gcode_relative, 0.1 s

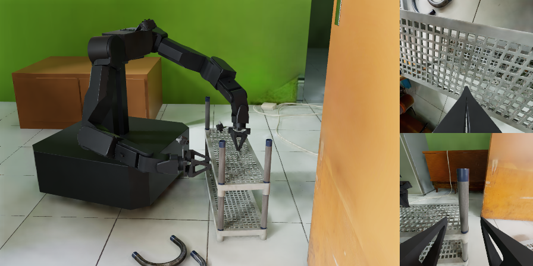R 493 -339 342, 93 38 0, 38 -93 -1, 62. L 532 -38 292, 6 -31 -95, -59 76 -28, 0. Camera 946 -1666 972, -32 88 -34, 94 34 0

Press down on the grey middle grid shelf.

T1 G91 G1 X-0.3 Y0.3 Z1.9 A0.3 B-0.3 C0.0 S61.5
T2 G91 G1 X-1.9 Y-1.2 Z-3.4 A-0.4 B0.3 C-0.7 S0.0
